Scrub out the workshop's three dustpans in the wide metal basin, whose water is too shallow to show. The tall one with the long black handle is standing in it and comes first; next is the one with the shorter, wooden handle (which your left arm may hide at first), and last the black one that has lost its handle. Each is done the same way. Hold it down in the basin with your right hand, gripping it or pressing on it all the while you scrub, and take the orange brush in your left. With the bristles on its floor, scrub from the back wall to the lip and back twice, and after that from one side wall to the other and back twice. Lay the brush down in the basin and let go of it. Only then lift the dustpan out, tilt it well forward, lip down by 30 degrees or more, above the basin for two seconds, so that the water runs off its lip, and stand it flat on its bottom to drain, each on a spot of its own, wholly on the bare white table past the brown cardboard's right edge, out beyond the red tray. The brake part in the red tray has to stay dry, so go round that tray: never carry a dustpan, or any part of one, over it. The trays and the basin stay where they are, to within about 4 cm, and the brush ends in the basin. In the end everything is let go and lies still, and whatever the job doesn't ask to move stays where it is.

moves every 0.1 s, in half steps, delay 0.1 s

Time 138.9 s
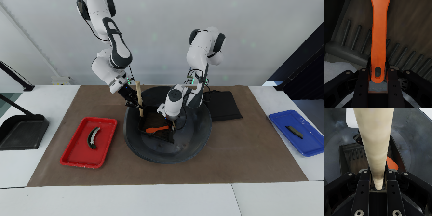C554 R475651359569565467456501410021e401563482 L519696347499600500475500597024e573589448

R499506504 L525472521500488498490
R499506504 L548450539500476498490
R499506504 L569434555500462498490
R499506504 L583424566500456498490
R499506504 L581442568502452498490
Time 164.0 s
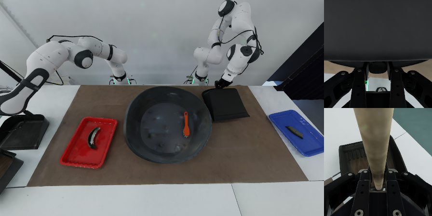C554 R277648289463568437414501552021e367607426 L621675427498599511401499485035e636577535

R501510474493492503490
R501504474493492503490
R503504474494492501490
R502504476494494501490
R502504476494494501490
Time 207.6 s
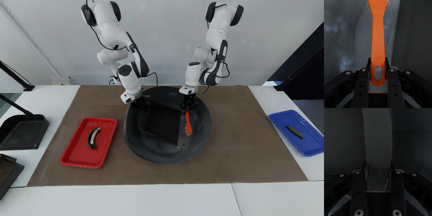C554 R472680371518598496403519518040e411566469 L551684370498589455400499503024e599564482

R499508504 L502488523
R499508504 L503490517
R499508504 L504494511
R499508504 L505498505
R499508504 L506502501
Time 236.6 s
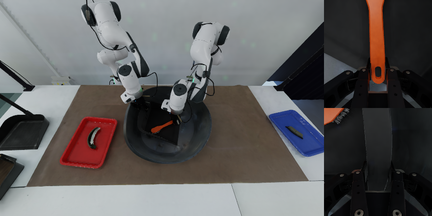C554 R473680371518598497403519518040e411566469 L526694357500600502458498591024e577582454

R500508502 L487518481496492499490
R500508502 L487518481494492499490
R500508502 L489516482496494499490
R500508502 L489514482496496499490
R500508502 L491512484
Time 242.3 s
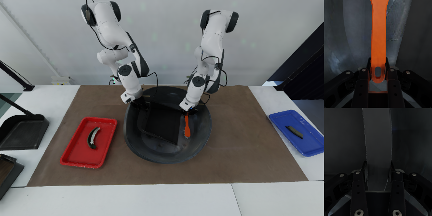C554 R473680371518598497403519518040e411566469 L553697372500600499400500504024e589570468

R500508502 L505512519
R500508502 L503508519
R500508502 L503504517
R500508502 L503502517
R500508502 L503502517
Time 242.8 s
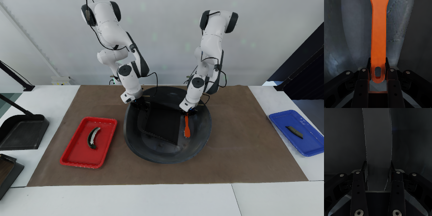C554 R473680371518598497403519518040e411566469 L553698372500600499400500504024e589570468

R500508502 L503502517
R500508502 L503502517
R500508502 L503502517
R500508502 L503502517
R500508502 L503500517
R500508502 L503498517
R500508502 L502496513
R500508502 L501494506
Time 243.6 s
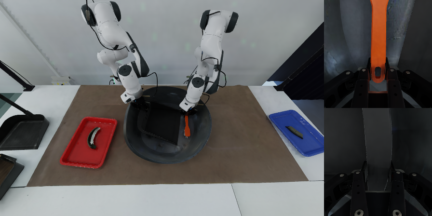C554 R473680371518598497403519518040e411566469 L553699374499600499400499504024e589570468

R500508502 L500494500
R500508502 L501494496
R500508502 L501494494
R500508502 L501494494
R500508502 L501494494
R500508502 L501494494
R500508502 L501494494
R500508502 L501494494
R500508502 L501494494
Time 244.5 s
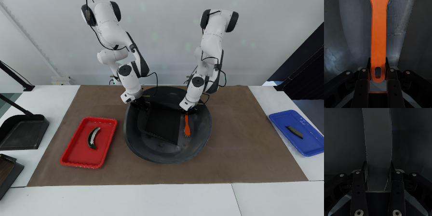C554 R473680371518598497403519518040e411566469 L553698375499600499400499504024e589569469

R500508502 L501496494
R500508502 L501498496
R500508502 L501500496
R500508502 L503500496
R500508502 L503500496
R500508502 L503500496
R500508502 L503500496
R500508502 L501500496
R500508502 L501500496
R500508502 L501500496
R500508502 L501500496
R500508502 L501500496500500500524
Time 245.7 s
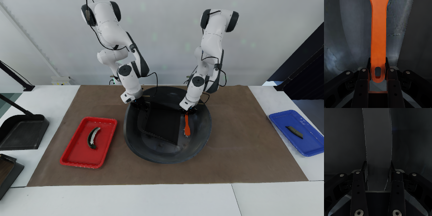C554 R473680371518598497403519518040e411566469 L553698374499600499400499504024e590569469

R500508502 L501500496500500500524
R500508502 L501500496500500500524
R500508502 L501500496500500500515
R500508502
R500508502
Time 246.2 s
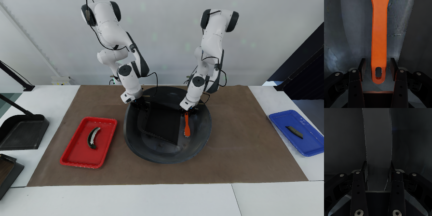C554 R473680371518598497403519518040e411566469 L553698374499600498400499504048e590569470

R500508502
R500508502
R500508502
R500508502
R500508502
R500508502
R500508502
R500508502
R500508502 L500472500
R500508502 L500442500
R500508502 L500436500
R500508502 L501416504
R500508502 L503408507
R500508502 L504400509
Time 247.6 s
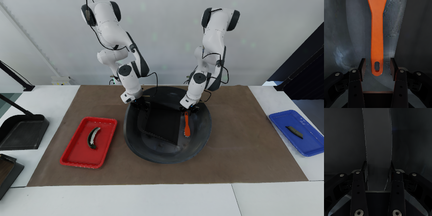C554 R473680371518598497403519518040e411566469 L552686373499600499400499506048e593567474

R500474502 L510382510
R500442502 L517368509
R498400502 L534360512500498498500
R494358497 L548358513
R489324494495502505490 L572370515500500500500
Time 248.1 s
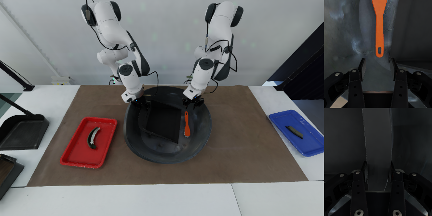C554 R474676373518598501403517517040e411566470 L556664373499600499400499507048e599565481

R481348490491504504490 L557414513
R475344493490506510490 L568426515500504500500
R468346498492506521490 L582436517
R465334502494506533490 L600432519502508498500
R465326504494506542490 L616424520502510500500
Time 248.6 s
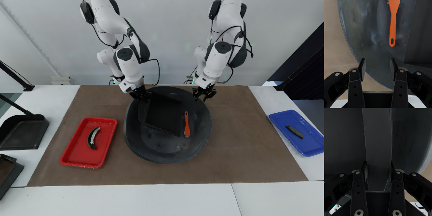C554 R473654376510599504401509514040e409565474 L571648375500600500400500508048e606563489

R467326502494506546490 L622422523500510502500
R470340498492506545490 L610430522500508502500
R471356493492506545490 L594440521500508502500
R477388482491508537490 L564458518500508500500
R480400478491508535490 L533478510
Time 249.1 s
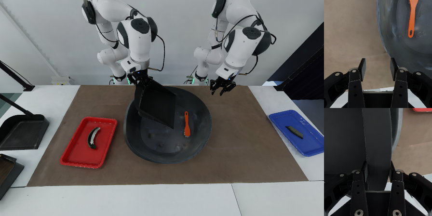C554 R470629382483598507402482510040e412566473 L592635378500600500401500512048e612563495

R478408476490508533490 L509492506
R478410478490508531490 L497502504
R482416478489510524490 L495504503
R484420479488510520490 L495504503
R482426478487510518490 L495504503
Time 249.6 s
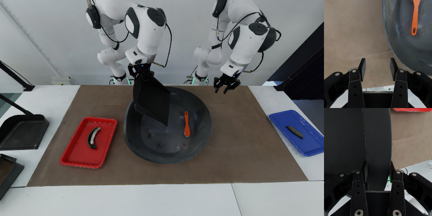C554 R468620383467594510406466508040e418568467 L594634378500600500401500513048e613563497

R482432478485508517490 L495504503
R482438478485508516490 L495504503
R483442481485508514490 L495502503
R481442480486508512490 L496502501
R481442480486508512490
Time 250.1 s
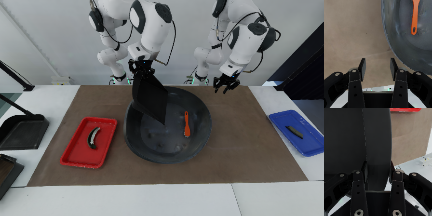C554 R468615384460591510409459507040e421571464 L593634378501600500401501514048e613563497

R481444482486508512490
R481450480484508509490
R483456481484506507490
R484460479485506505490
R481462480485506505490
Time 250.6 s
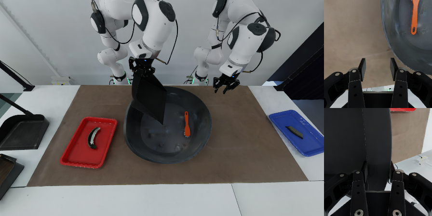C554 R468613384458590511410457508040e423572462 L593634378501600500401501514048e613563497

R481462480485506505490
R481462480485506503490
R481462480485506503490
R481462482485506503490
R481462482485506503490
R481462482485506503490
R481462482485506503490
R481462482485506503490
R483466485487506504490
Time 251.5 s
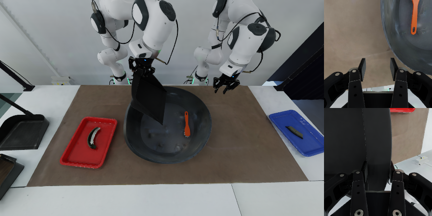C554 R467610382457590508411456510040e424572462 L593634378500600500401500514048e613563497

R487476492489506502490
R492486499494504501490
R494494501496504501490
R494496501
R494498501
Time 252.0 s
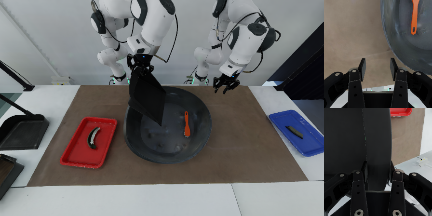C554 R466608381457590506411456512040e424572462 L593634378500600500401500514048e613563497

R494498501
R494498501
R494498501
R494498501
R493498503
R495498503
R495498503
R497498504
R497498504
R497498504
R495498503
R476506522499500494490
R454512542497498485490
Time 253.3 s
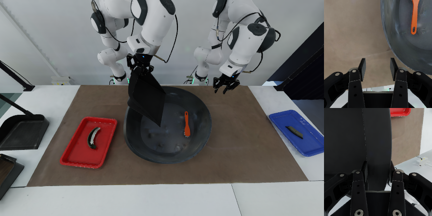C554 R465608381456590506411456513040e421570465 L593634378501600500401500514048e613563497

R443516553497498481490
R432526569497498473490
R426534582498496469490
R423544585498496467490
R438544574499494473490
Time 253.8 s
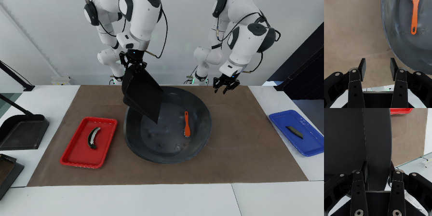C554 R455609388465594503408465515040e410565476 L593634378501600500401500514048e613563497

R439550574499494471490
R442552571499492471490
R438556570500492467490
R448546560499492471490
R446546559498494469490
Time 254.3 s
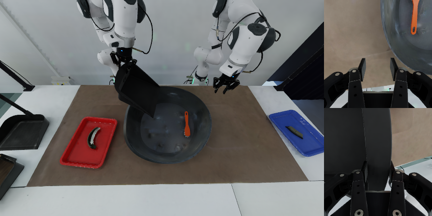C554 R443616398476597503404476514040e395563494 L593634378500600500401500514048e613563497

R444546559496494469490
R438550560496492467490
R450542552495492471490
R447544547496494469490
R445544543494494468490
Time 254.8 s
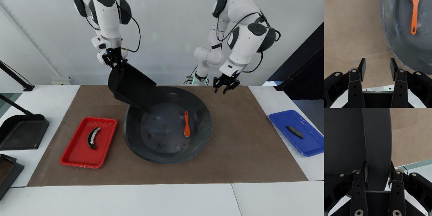C554 R429623406489599502402488513040e382566509 L593634378500600500401500514048e613563497

R438550539494494466490
R451542534493494470490
R449542533494494468490
R449544531494494468490
R442548530492494466490
